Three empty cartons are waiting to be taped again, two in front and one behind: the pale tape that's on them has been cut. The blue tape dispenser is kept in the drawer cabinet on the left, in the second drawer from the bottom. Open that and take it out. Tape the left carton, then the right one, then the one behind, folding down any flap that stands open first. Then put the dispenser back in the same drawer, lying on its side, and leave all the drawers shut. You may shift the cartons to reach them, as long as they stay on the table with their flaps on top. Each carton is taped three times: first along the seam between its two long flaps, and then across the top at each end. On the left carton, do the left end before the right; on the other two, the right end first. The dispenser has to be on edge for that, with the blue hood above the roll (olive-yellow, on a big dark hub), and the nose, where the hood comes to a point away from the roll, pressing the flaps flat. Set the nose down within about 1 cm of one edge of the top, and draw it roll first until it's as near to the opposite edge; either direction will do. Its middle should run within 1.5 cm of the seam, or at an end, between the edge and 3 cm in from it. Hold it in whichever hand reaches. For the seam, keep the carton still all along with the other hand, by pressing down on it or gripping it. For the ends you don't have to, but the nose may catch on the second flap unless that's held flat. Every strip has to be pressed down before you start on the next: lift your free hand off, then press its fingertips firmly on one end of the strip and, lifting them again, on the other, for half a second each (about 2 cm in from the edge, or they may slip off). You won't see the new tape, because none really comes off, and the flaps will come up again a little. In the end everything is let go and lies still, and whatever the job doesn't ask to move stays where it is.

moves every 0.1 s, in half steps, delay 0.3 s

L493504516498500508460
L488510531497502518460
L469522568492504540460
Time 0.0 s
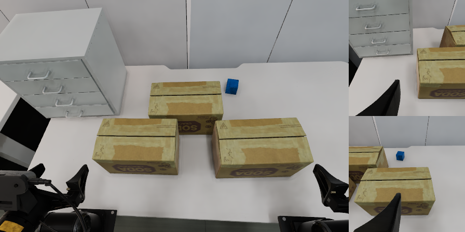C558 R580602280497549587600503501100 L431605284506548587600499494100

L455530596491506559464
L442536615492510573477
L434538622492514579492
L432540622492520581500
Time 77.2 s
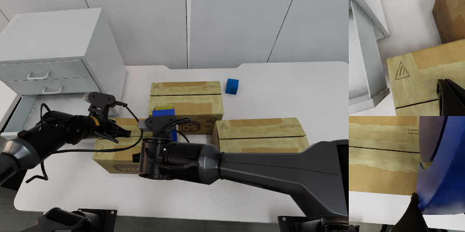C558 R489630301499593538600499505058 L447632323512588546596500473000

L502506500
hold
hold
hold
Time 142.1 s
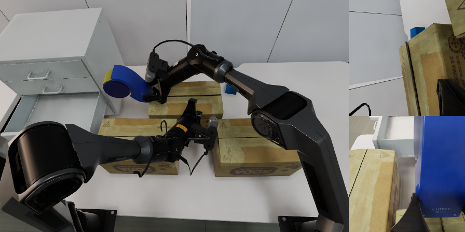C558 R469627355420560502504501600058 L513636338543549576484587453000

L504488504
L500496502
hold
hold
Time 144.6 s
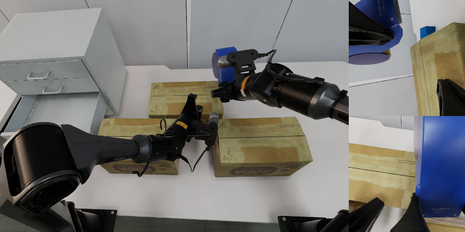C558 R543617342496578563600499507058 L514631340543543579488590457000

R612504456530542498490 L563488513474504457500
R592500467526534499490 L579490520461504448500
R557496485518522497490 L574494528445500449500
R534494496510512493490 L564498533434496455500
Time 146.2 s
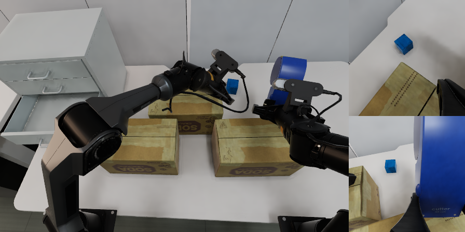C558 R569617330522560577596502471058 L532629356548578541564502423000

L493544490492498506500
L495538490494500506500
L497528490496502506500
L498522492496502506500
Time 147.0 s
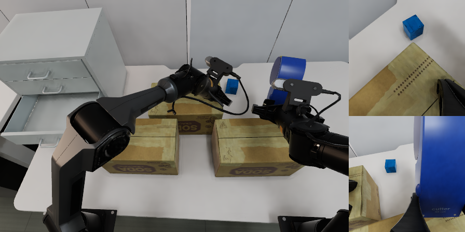C558 R569617330522560577596502471058 L530637357541581541571500429000

R494502500 L492476498498500502500
R486502505500498500490 L486450501500498500500
R451510515496490498490 L442444505498490502500
R417516526494484498490 L404438509496482502500
R380524534494476496490 L363454515494474504500
R358530537494474496490 L339476514490470507500
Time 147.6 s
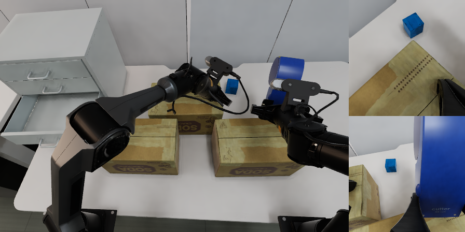C558 R567618330522560577596501472058 L529636356540583540571500429000

R356530535494474496490 L328490509488468507500
R362528535496476496490 L326494507490468507500
R399520523498482498490 L342500504492470506500
R433514513500488498490 L358508501494472504500
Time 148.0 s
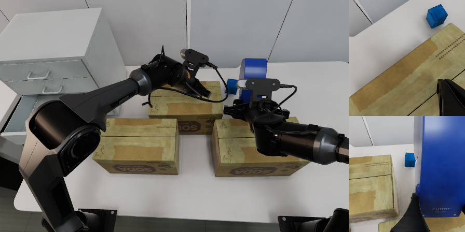C558 R544623337512564576599496487058 L504630358531585542581499442000

R468508506500494500490 L400522501496480504500
R486502503 L438532501500488502500
R494498500 L472530499500496500500
R496496500 L488528497498498500500
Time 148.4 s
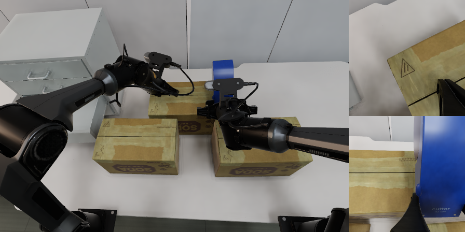C558 R531627340508564576600494495058 L479634358520589541590499457000

R496496500 L494522494
R496498500 L494520494494500502500
R496498500 L494518492494500502500
R496498500 L494518492494500502500
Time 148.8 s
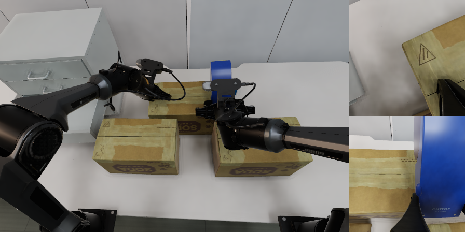C558 R531627340508565576600494495058 L476637358519589542591500458000

L494518492494500502500
L494518492494500502500
L494502496496500502500
L496488498498500502500
L516468507500504500500
L537448514504508500500
L561456521504512498500
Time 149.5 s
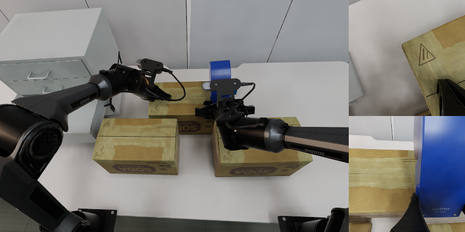C558 R531627340507564576600494496058 L476637358520589542591500458000

L579472520504516498500
L561490513502512500500
L536494504500508500500
L516492501
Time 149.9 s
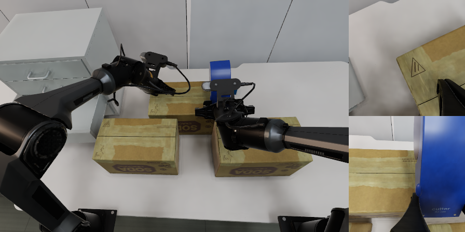C558 R531627340507564576600495496058 L483632361522588542589500454000

L508488502
L506486502
L506486502
L506488502
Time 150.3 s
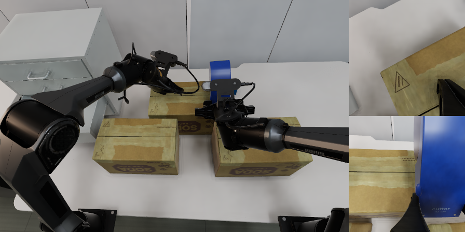C558 R531627340507564576600495496058 L487634362522588541588500452000

L506490500
L504494500
L504496500
L502496500
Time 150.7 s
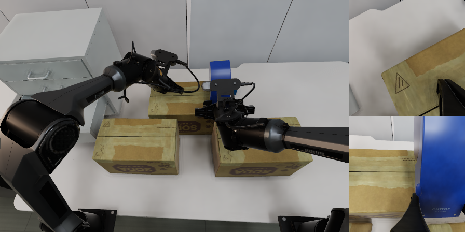C558 R531627340507564576600495496058 L487633362523588541587500451000

hold
hold
hold
R500506500 L500504500
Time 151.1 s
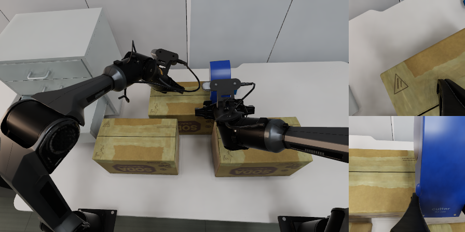C558 R531627340507564576600495496058 L488632362523588541587500451000

R500510500 L502512500
R500522498 L500524498
R502534498 L500536496498500500500
R504540496 L500540496
R506540496 L498536494496500502500
R506530498 L498526496
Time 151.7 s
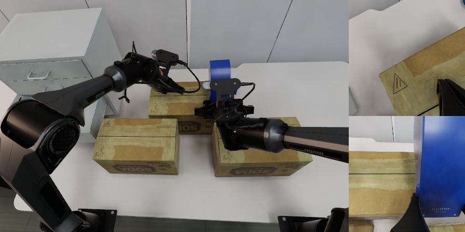C558 R530627341506563577600496496058 L488633362523588541587500451000

R506522500 L498520498
R509516512500502496490 L498516498
R509512522 L500514498
R510510536500502498490 L500512500
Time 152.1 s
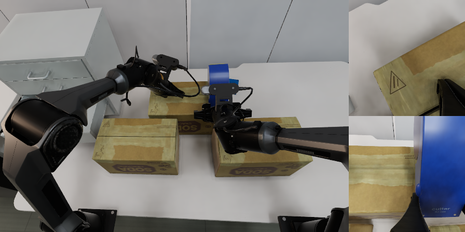C558 R529631341505563577600496496058 L488637361522589539587500451000

R508506548502500500490 L500512500
R509506554 L498512500
R509506556 L498512498
R509506556502500498490 L498512498
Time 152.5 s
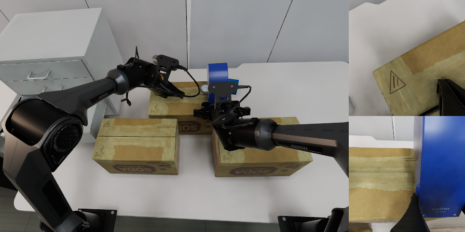C558 R530632345505563578600497496058 L488637361522589539587500451000

R509506554 L498512496
R509508554502500498490 L498512496
R509506554 L498512496
R509506554500500500490 L498510496
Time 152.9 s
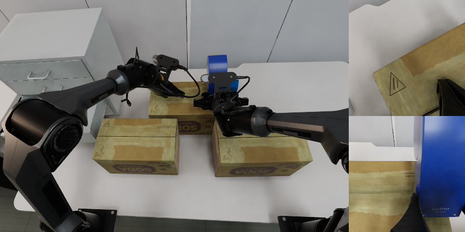C558 R530632355504562579600498496058 L488637361523589540587500451000

R509506552 L498510496
R508506546 L498510496
R508508542500500498490 L498508496
R508508538 L498508496
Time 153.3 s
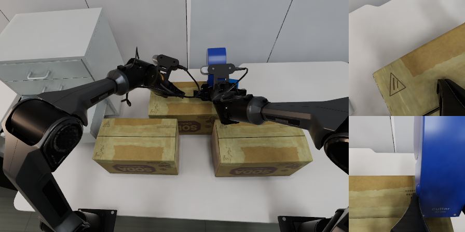C558 R530632362504561579600499496058 L488637361523589540587500451000

R510510536500502500490 L498508496
R510508536 L498510496
R510506536500502502490 L498510496
R508506536 L498508496
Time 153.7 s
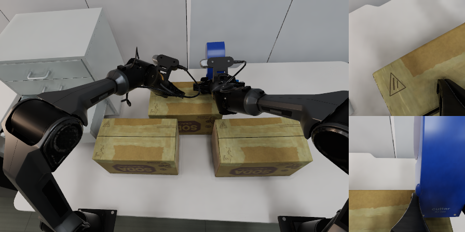C558 R530632370503560580600499497058 L488637361523589540587500451000

R508506536 L498508496
R507506528 L498510496
R507508522 L498510496
R509504512 L498508496
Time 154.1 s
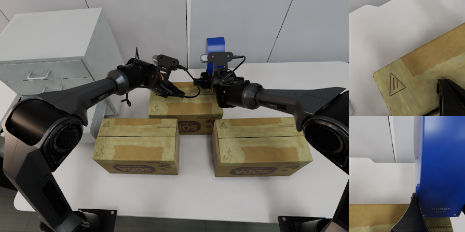C558 R531632376503558581600500497058 L488637361523589540587500451000

R506500506 L498508496
R506488504 L498500498
R506474502 L500492498
R508474502 L500482500498500500500
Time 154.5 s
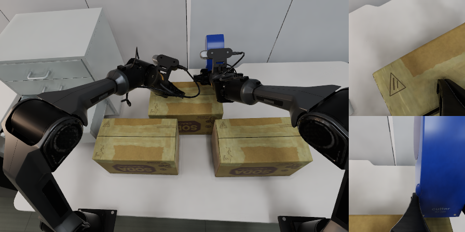C558 R531632379503559581600499497058 L488637361523589540587500451000

R510478499 L500476500
R510484501 L500472502500500500500
R510488501 L502466504
R510488501 L502460506504498498500
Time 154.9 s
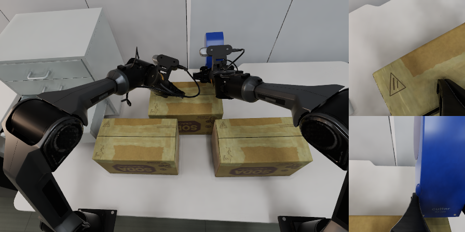C558 R530629379502559580600499498058 L488637361523589540587500451000

R512488499 L504458508506500496500
R512490499 L505454510508500496500
R512492501 L505450510508500496500
R512494501 L505452510508498496500
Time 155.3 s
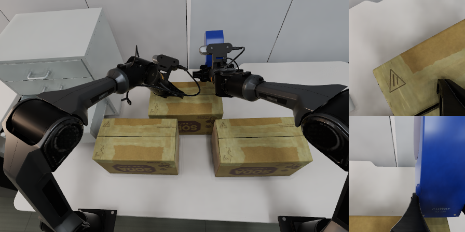C558 R530628379502560580600499498058 L488637360522590538587500451000

R510494501 L505454510508500496500
R510496499 L505454510508500496500
R508496500 L505454510508500496500
R504498500 L503454512508498496500
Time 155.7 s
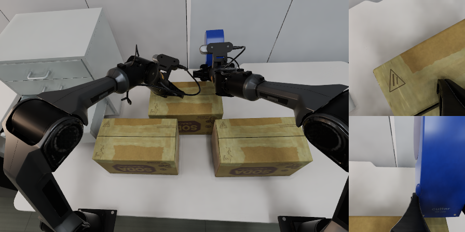C558 R531627379502560580600499498058 L488637360522590538587500451000

L503464510508500496500
L502480506
L500492502
hold
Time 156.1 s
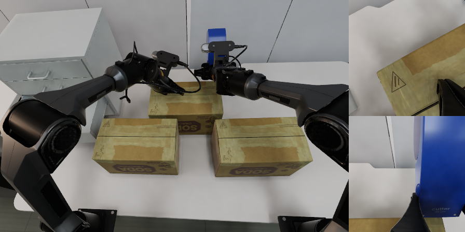C558 R532626379503560580600500496058 L488632361523589540587500451000

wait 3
R516498491500502502490
R531494482498506502490
R570494458494512502490 L512496503
R601496439492516500490 L524494507502502498500
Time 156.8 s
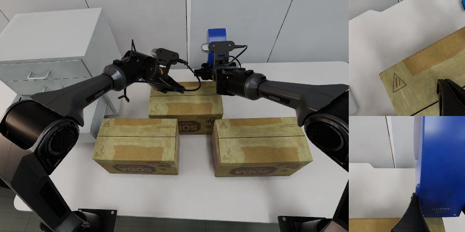C558 R532626378503560580600500496058 L488631362523588541587500451000

R624508422488520497490 L567492515504510496500
R634518415486522495490 L605498519504516496500
R636524411486520493490 L641506521504522496500
R638524409486522493490 L659510520504524496500
